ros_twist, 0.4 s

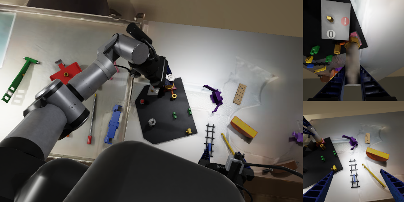R 249 -221 187, 82 13 -56, 16 -99 1, 103. L 456 34 100, 11 -49 -86, 98 21 0, 30. Camera 140 -1 973, 23 9 -97, 35 -94 0

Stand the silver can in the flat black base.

right_twist: {linear: {x: 0.000, y: 0.000, z: 0.000}, angular: {x: 0.00, y: 0.00, z: 0.00}}
right_gripper: {position: 0.103}
left_twist: {linear: {x: 0.000, y: 0.002, z: -0.017}, angular: {x: 0.00, y: 0.00, z: 0.00}}
left_gripper: {position: 0.000}
